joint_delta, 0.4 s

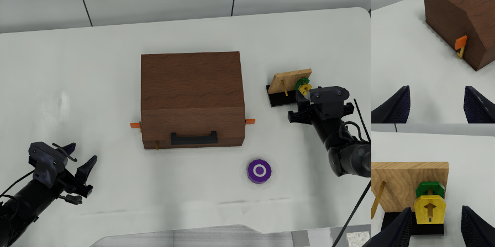R joints -8 108 -33 -18 -42 5, 420 -338 79, 87 6 -49, 8 -100 2, 45. L joints -6 82 -15 41 -35 -19, 292 188 118, 71 -46 -54, -56 -83 -2, 49. Camera 23 -17 946, 37 -2 -93, -7 -100 0

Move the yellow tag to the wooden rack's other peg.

R496513502464525526499 L490508518500531499501
